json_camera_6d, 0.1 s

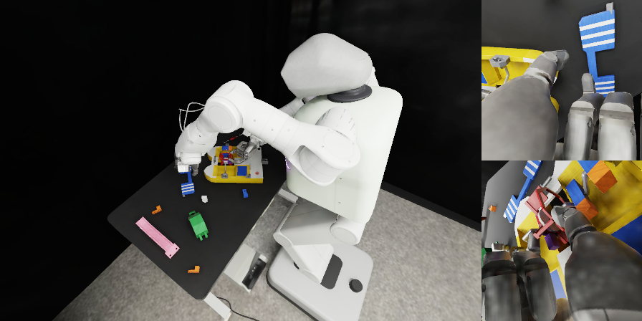R -55 -27 1177, -97 15 20, 3 -72 70, 30, tips -46 -77 197, -45 -117 199, -24 -79 96, -4 -83 91, 16 -88 80. L -236 56 1030, -3 82 57, -70 -43 57, 30, tips -45 75 197, -44 114 197, -25 76 100, -5 79 94, 14 83 85. Camera 935, 0 -67 -74
{"right": {"position": [-0.055, -0.027, 1.177], "rotation": [-0.248, -0.681, -0.689, 0.027, -0.715, 0.698], "gripper": 0.030, "thumb": [-0.046, -0.077, 0.197], "index": [-0.045, -0.117, 0.199], "middle": [-0.024, -0.079, 0.096], "ring": [-0.004, -0.083, 0.091], "little": [0.016, -0.088, 0.080]}, "left": {"position": [-0.236, 0.056, 1.030], "rotation": [-0.716, 0.382, -0.584, -0.697, -0.429, 0.574], "gripper": 0.030, "thumb": [-0.045, 0.075, 0.197], "index": [-0.044, 0.114, 0.197], "middle": [-0.025, 0.076, 0.100], "ring": [-0.005, 0.079, 0.094], "little": [0.014, 0.083, 0.085]}}

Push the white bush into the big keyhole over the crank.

{"right": {"position": [-0.055, -0.027, 1.177], "rotation": [-0.249, -0.681, -0.688, 0.029, -0.716, 0.698], "gripper": 0.015, "thumb": [-0.046, -0.076, 0.197], "index": [-0.045, -0.117, 0.199], "middle": [-0.024, -0.079, 0.096], "ring": [-0.004, -0.083, 0.091], "little": [0.016, -0.088, 0.080]}, "left": {"position": [-0.231, 0.067, 1.031], "rotation": [-0.758, 0.290, -0.584, -0.642, -0.488, 0.592], "gripper": 0.031, "thumb": [-0.045, 0.075, 0.197], "index": [-0.044, 0.114, 0.197], "middle": [-0.025, 0.076, 0.100], "ring": [-0.005, 0.079, 0.094], "little": [0.014, 0.083, 0.085]}}
